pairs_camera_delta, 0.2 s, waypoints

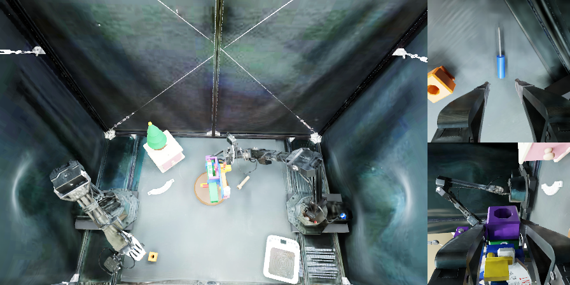R -14 80 1166, -99 11 -9, -3 46 89, 36. L -351 465 1112, -3 43 90, -80 -55 23, 30. Camera 1256, 2 -44 -90

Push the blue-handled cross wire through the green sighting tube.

R: position x=+0 y=+0 z=+0 grip=-36 | L: position x=+0 y=+7 z=+14 rotation rx=-0.4 ry=-0.5 rz=-0.2 grip=+1
